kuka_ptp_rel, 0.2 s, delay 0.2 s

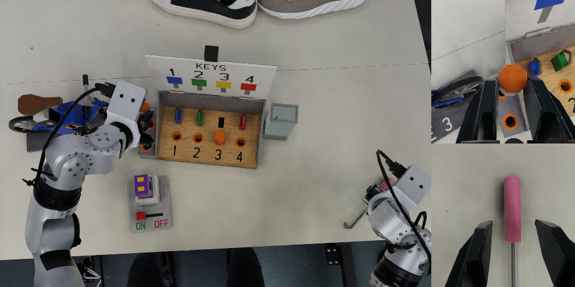R joints -7 -51 -36 7 112 72 -77, 229 -389 43, 36 -35 -86, -71 -71 -1, 39. L joints -66 37 -18 7 -87 80 39, 392 80 144, 67 -27 -69, -40 -92 -3, 20. Camera 133 -46 835, 27 -1 -96, -3 -100 0

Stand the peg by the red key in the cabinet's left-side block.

R: GRIP(40.3)
L: PTP_REL {A1 1.55, A2 0.07, A3 -1.28, A4 -0.14, A5 2.30, A6 -2.07, A7 -1.70}
L: GRIP(0.0)
